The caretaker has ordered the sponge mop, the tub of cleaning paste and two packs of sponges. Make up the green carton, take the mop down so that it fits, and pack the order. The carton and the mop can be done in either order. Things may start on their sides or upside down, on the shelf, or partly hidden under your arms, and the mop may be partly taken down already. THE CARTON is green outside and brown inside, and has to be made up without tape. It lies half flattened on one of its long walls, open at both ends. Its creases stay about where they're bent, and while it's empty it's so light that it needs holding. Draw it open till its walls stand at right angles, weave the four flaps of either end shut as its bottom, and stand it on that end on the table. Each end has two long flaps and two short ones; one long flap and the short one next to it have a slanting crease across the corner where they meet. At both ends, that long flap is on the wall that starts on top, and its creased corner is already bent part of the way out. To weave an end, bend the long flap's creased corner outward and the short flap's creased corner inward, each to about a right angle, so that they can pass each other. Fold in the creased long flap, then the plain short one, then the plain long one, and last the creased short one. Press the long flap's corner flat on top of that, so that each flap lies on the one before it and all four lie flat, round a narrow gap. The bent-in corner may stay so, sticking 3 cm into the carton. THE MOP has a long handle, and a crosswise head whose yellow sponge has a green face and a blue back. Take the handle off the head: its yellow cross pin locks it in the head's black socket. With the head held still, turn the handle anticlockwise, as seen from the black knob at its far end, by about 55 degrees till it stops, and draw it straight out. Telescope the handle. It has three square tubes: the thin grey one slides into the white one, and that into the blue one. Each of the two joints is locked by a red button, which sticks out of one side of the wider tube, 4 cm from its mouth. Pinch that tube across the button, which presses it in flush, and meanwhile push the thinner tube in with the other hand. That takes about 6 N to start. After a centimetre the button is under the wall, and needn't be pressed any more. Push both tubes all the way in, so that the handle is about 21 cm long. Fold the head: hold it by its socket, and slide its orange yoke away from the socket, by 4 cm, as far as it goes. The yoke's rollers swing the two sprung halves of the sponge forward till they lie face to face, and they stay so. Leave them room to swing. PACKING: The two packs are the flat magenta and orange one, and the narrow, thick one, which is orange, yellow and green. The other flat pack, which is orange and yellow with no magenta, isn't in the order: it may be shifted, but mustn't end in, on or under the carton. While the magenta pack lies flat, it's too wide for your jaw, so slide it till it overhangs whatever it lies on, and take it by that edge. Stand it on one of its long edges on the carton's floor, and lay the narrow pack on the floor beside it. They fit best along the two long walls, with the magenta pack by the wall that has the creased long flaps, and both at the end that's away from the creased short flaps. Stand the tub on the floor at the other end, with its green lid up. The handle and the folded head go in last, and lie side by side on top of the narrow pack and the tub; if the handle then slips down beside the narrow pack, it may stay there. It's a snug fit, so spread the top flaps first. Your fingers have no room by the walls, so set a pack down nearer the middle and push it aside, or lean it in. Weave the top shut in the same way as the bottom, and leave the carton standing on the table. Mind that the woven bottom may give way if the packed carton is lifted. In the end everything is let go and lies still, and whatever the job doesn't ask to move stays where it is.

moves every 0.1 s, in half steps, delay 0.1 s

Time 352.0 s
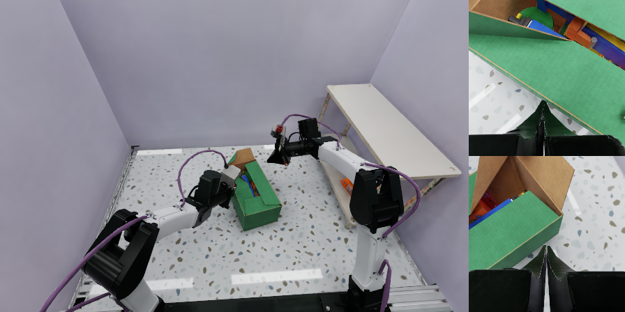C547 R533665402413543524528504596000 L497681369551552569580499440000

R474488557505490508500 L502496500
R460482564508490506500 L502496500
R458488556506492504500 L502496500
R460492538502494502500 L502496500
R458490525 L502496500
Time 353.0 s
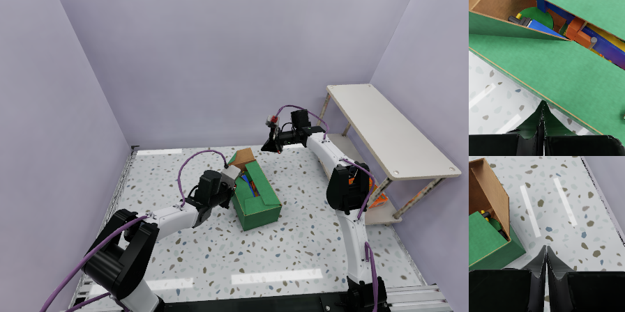C547 R528667418411540521524502597000 L497681369551552568580499440000

R471490510
R473490510
R478490503
R482488499
R484486497
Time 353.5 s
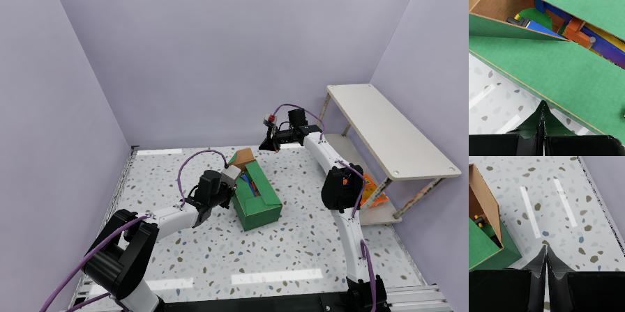C547 R526668420410539521523502597000 L498681369552551568580499440000

R484484499
R484484499
R484486499
R486490499
R490494501
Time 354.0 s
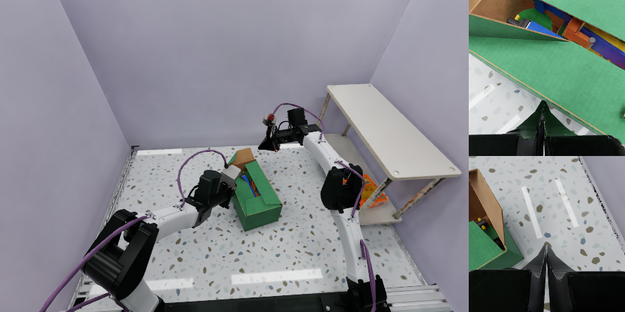C547 R524667420410539520523503597000 L498680369552551568580499440000

hold
R504502504
R506504504
R506504502
R504502502
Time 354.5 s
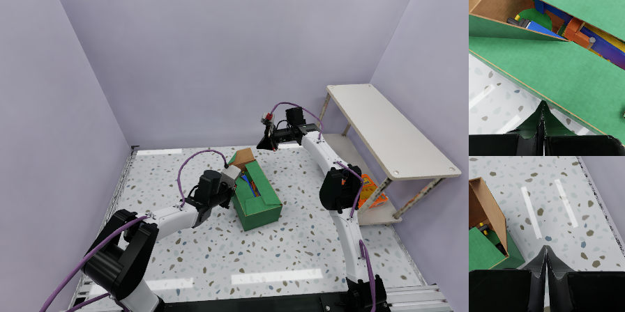C547 R523666420410539521524503597000 L498680369552551568580499440000

R504502502
R504500500
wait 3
R477498491
R451498479
R432496470
R412474462
R428436467514498505500
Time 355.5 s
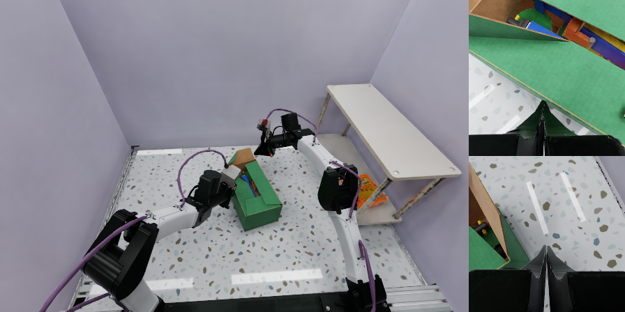C547 R517677416412544517524510597000 L498680369552551568580499440000

R457410475520500507500
R487406481520502507500
R495414478516502507500
R498422468512500507500
R498430462512498507500
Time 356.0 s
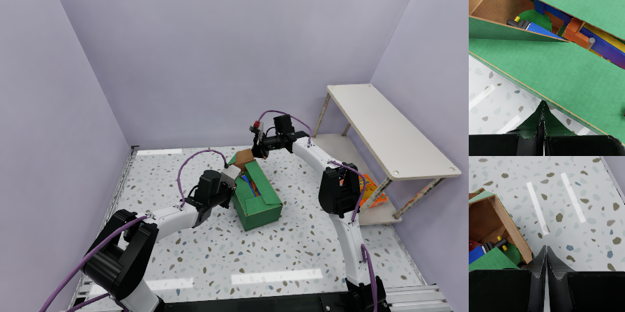C547 R513670411412543520525507597000 L498680369552551568580499440000

R501436454510498507500 L478484501502498498500
R501440446508496506500 L454466499506498494500
R502448440506494506500 L434450498508498493500
R500456438504494506500 L418454495506496492500
R498470438502492506500 L434482502
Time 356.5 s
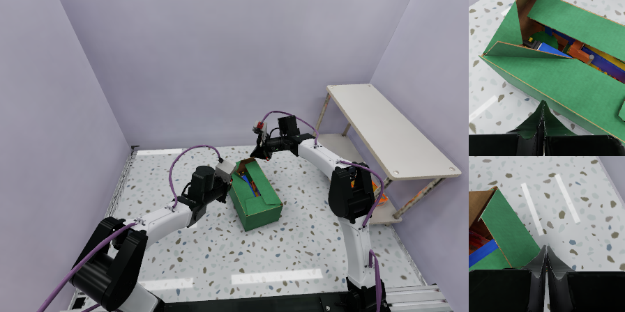C547 R516667407412542523527503596000 L494668371554541573580500441000

R498478440502492506500 L462516506484502507500
R495480452502492506500 L484546501475504510500
R493490455502494506500 L491542509475504510500
R493498459502494506500 L487552511471500510500
R493506459502494506500 L483560511469500512500
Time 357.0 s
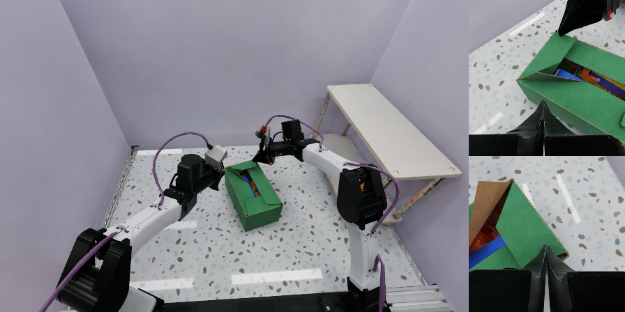C547 R517667401412541524527502596000 L490654376556532577580502440000

R495512458498494504500 L481562509469498512500
R492512461494494504500 L480572499469498512500
R492518461490494501500 L481580491469498512500
R492524461488494501500 L479586487469498512500
R492530461486494501500 L479586487471498512500
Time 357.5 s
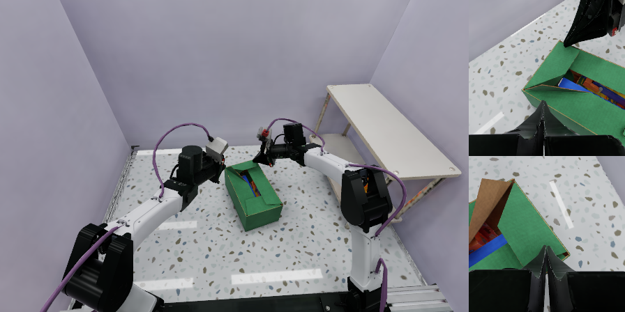C547 R518667400411538526527496596000 L491651380556533576580502440000

R492534461486494501500 L479584487471498510500
R492536461486494501500 L481582489473498510500
R492536461486494501500 L483576489475498508500
R492530463486492501500 L487556485480500507500
R492528463486494499500 L493534486488500505500
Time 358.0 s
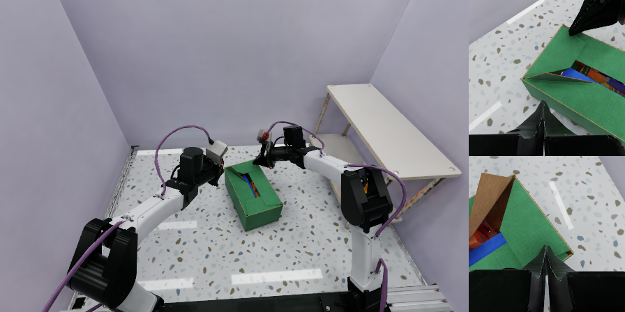C547 R518669399411537526526496596000 L489658380554541574581500441000

R494528464484494499500 L497518488492500503500
R494528466484494499500 L499510492
R494528466484494499500 L500506494
R494528466484494499500
R494528466484494497500
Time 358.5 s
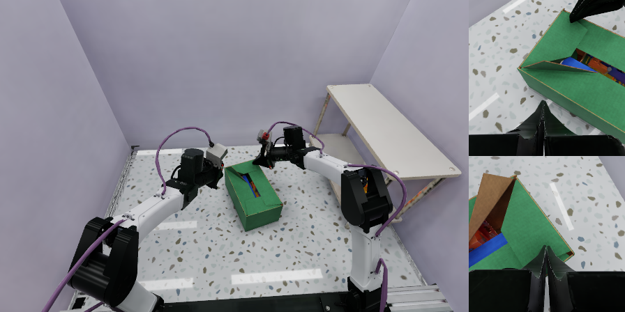C547 R517669399410537525526496597000 L488662378553545572581498441000

R496526470486496497500
R498524474486498497500
R497524478488498497500
R499522486490500495500
R500520492490500495500
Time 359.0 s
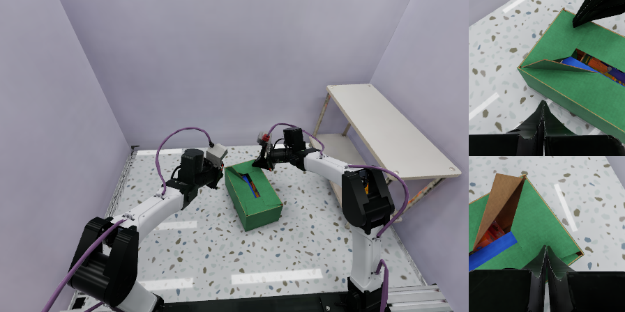C547 R517669396410536523524498597000 L488662378553545571581498441000

R500520492490500495500
R500520492490500495500 L500496502
R500520492490500495500 L498496502
R500520492492500496500 L498496502
R500518494492502496500 L498496502
R500520492492502496500 L500494502
R500520494492502496500 L500494502
R500520494492502496500 L500494502
R500520494492502496500 L500494502
R500518494492502496500 L500494502
R500518494492502496500 L519500517
R500518494492502496500 L540506531502498498500
R502518494492502496500 L555512546
R502518494492502496500 L568514558502494498500
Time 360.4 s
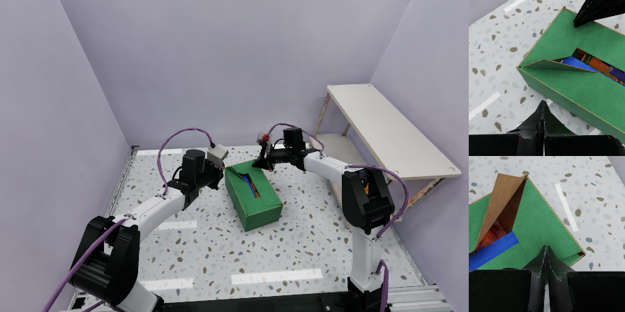C547 R517669396410537522523498597000 L490664379552546572581499441000

R502518494492502498500 L549504551502494496500
R502518496492502498500 L537492548504492494500
R502518496492502498500 L529484548504494494500
R502518496492502496500 L531488550504496494500
R502518496492502496500 L529498548502496496500
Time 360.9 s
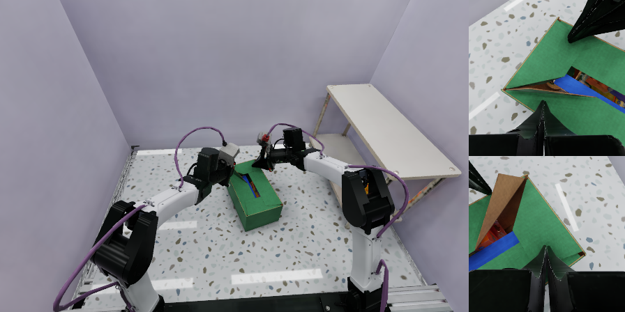C547 R517669396410537522523499597000 L498666385551546572582500442000

R502518496492502496500 L526508534
R502518496492502496500 L522512527
R502518496492502498500 L521510523
R502518496492502498500 L519508523502498494500
R502518496492502496500 L519510523502498494500
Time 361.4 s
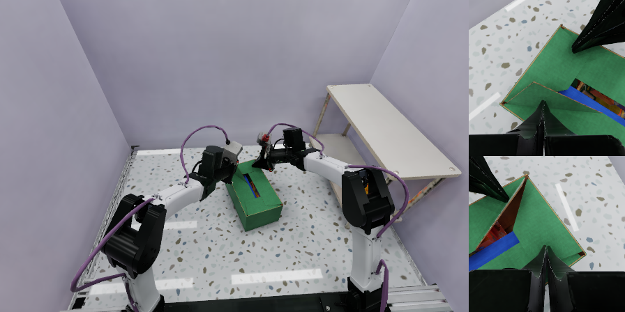C547 R517669396410537522523499597000 L500669388550547573582500443000

R502518496492502496500 L519514523
R502518496494502496500 L517516521
R502518496494502496500 L515516517
R502518496492502496500 L513518515
R502518496494502496500 L511518511
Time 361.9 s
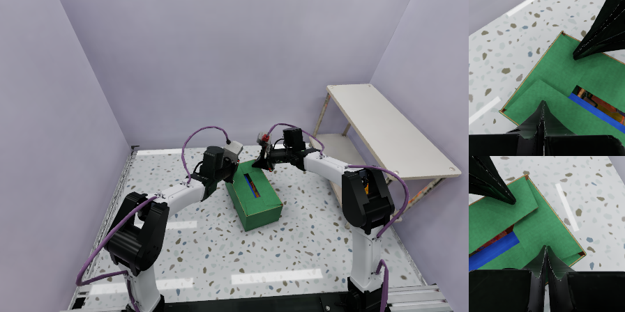C547 R517669396410537522523499597000 L501669390551544574582500443000

R502518496494502496500 L511518509
R502518496494502496500 L509518509
R502518496494502496500 L509516509
R502518496494502496500 L510516507
R502518496492502496500 L506514502
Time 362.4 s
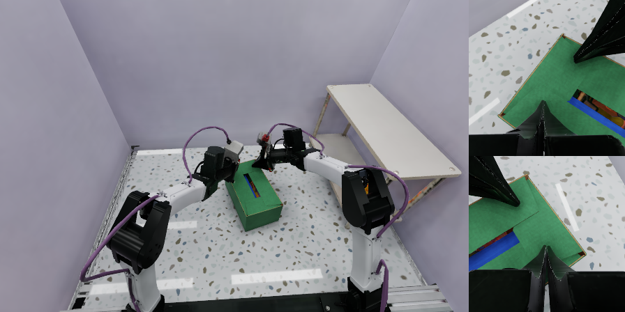C547 R517669396410537522523499597000 L502669392551543574582499443000

R502518496494502496500 L502514498
R502518496494502496500 L498514496
R502518496494502496500 L498514494
R502518496494502496500 L498512494
R502518496494502496500 L498512494
R502518496492502496500 L498512494
R502518496492502496500 L498512494
R502518496494502496500 L498512494
R502518496494502496500 L498512494
R519488485494500496500 L491476483
R536456472494498496500 L484440473496502504500
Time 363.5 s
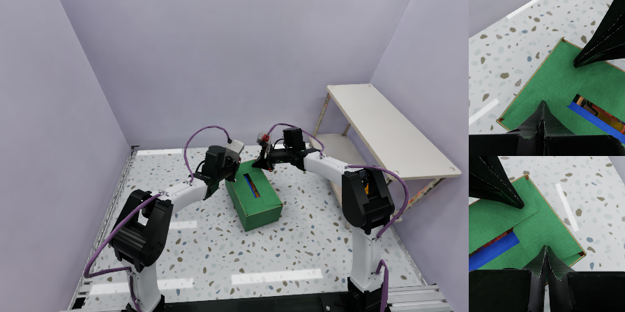C547 R517669396410537522523499597000 L503669392551543575583499444000

R560448466494498496520 L469428452496502502520
R582440473502500498520 L454418433500502502520
R589432490514500503518 L450410433506502498517
R600422506522502503522 L448402433512504495522
R597414514530502506520 L448404441516504493520
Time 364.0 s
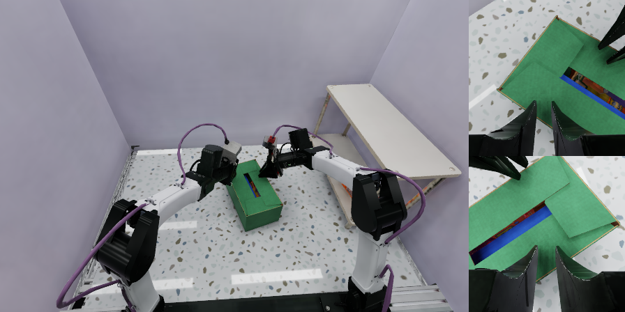C547 R525669384411544513522516596022 L498665383549551570583497444022

R585408517536500506514 L447412447516504493515
R559406522540498508500 L458426463516504495500
R546400527546496509520 L468432470516504495521
R542402531545496511520 L472440474516504495520
R542406533546496509515 L470444472516504495514
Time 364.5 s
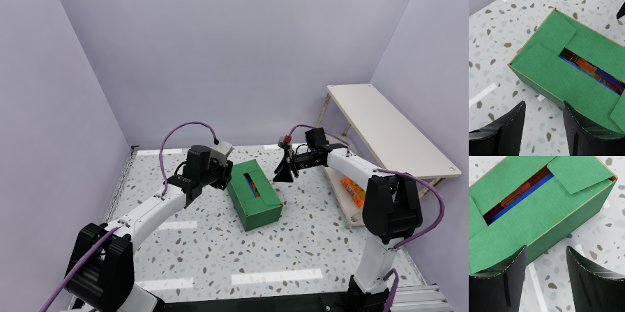C547 R538667379412546511523521595059 L491658373550551570583496444059

R544408537546498509500 L471440476518504495500
R538410538546498509500 L475436482520504495500
R531408542548498509500 L481440487520504495500
R529406544550498509500 L481446489518504495500
R529406546550498509500 L481448489518504495500
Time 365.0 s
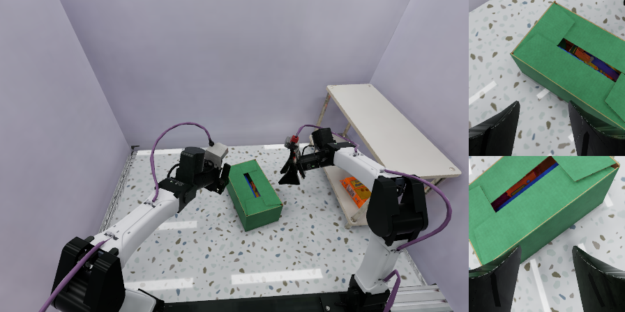C547 R542666377412546511523523595060 L488655369549551570583496444059

R531406546550498509500 L481448489518504495500
R529406548550498509500 L483446491520504495500
R523408550550498507500 L486448493520504495500
R517408553552498507500 L488452499520504495500
R515406555554498507500 L490456501518504495500
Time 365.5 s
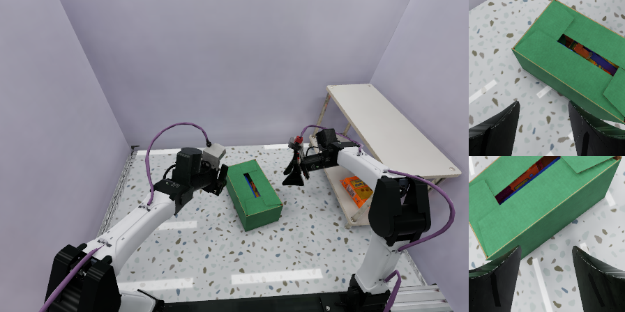C547 R545665376412546510523524594060 L486654367549552570583496444059

R512404559554500507500 L490456501518504495500
R512404559554500507500 L492456503518504493500
R510410557552500507500 L492454503520504493500
R507428551544500507500 L494456506520504493500
R502460538530498504500 L500460508518504495500
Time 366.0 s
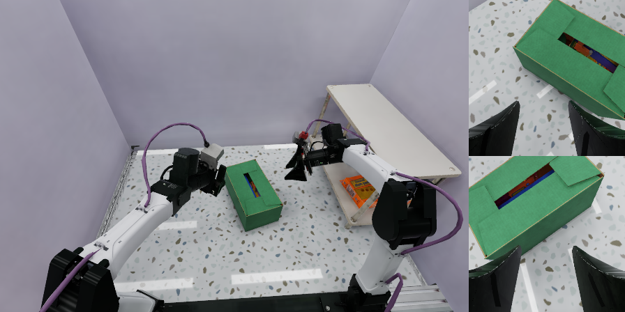C547 R547655379410541517522509597060 L484652366550550571583497444059

R498490528516500501500 L505472510512504497500
R499508520506500500500 L505488508506502498500
R499514514 L502498506
R500518508 L500502506
R500518504 L500504504
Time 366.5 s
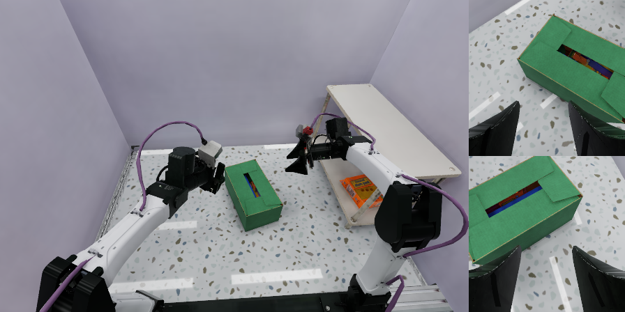C547 R547651383410538520522500598060 L485647367553544573581499442059

R500518502494500500500 L500506502
R500512498 L500506502
R500506498 L500506502
L500506502
L500504502
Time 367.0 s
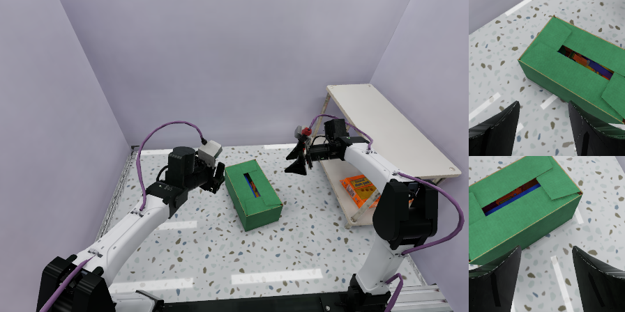C547 R547654383410539519522502598060 L485648367553544573581499442059

hold
hold
hold
hold
hold
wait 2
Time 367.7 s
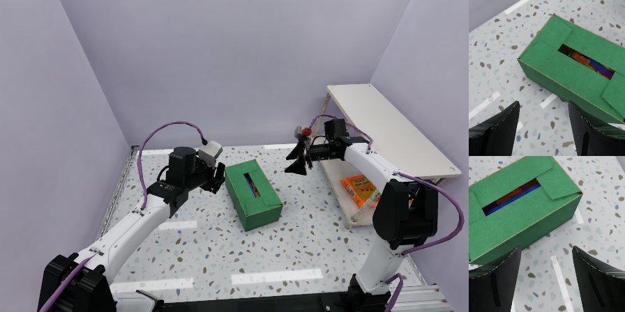C547 R547654383410539519522502598060 L485648367553545572581499442059

hold
hold
hold
hold
hold
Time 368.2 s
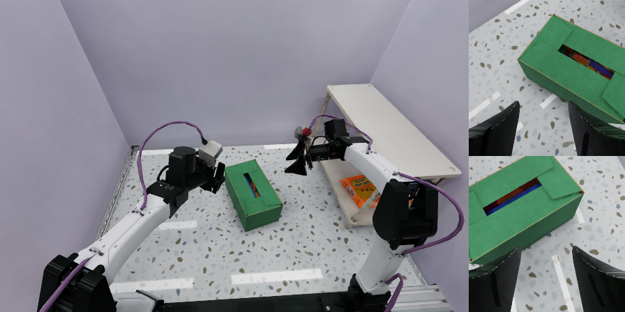C547 R547654383410539519522503598060 L485648367553544573581499442059

hold
hold
hold
hold
hold
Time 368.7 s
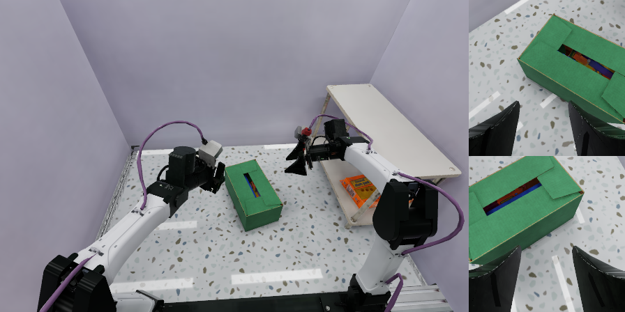C547 R547654383410539519522503598060 L485648367552545572581499442059

hold
hold
hold
hold
hold
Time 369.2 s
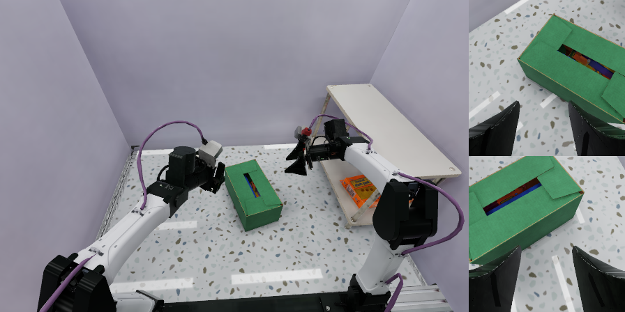C547 R547654383410539519522503598060 L485648367552545572581499442059

done
